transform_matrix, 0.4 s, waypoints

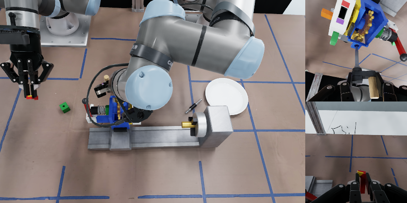R 543 -293 256, 77 1 -64, 3 -100 1, 16. L 498 -64 251, -56 -32 -76, 48 -88 2, 45. Camera 869 17 792, -49 6 -87, 2 100 5
right matrix: 0.643 0.025 0.766 0.543 0.023 -1.000 0.014 -0.293 0.766 0.009 -0.643 0.256; gripper: 0.016
left matrix: 0.676 0.480 -0.559 0.498 0.357 -0.877 -0.322 -0.064 -0.645 0.017 -0.764 0.251; gripper: 0.045

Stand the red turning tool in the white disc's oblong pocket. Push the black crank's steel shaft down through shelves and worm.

right matrix: 0.641 0.024 0.767 0.543 0.022 -1.000 0.013 -0.293 0.767 0.009 -0.642 0.256; gripper: 0.000
left matrix: 0.675 0.483 -0.558 0.499 0.357 -0.875 -0.326 -0.063 -0.645 0.020 -0.764 0.241; gripper: 0.004
